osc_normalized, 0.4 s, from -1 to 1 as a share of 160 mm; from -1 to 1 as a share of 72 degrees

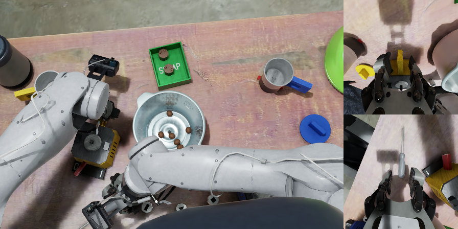R 215 160 53, -26 44 -86, 86 51 0, 45. L 446 177 52, 9 -4 -100, -37 -93 0, 43. Camera 194 27 1082, 22 -2 -98, -9 -100 0

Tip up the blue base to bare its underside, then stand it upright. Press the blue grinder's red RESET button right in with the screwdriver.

[0.039, -0.159, 0.227, -0.056, 0.011, -0.132, 0.24, 0.000, 0.000, 0.000, 0.000, 0.000, 0.000, 0.26]
